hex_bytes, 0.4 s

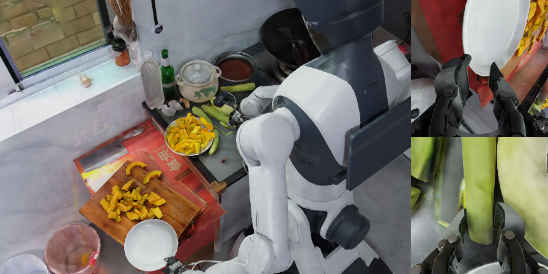R 112 1307 1052, -35 88 31, 60 -5 80, 34. L -132 1380 466, -44 69 58, -34 -72 60, 21. Camera 1326, 0 80 60, 100 0 0

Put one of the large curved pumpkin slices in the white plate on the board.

7FA7FB8008057F7802FFF7A5A3E8818C47A6A77D17
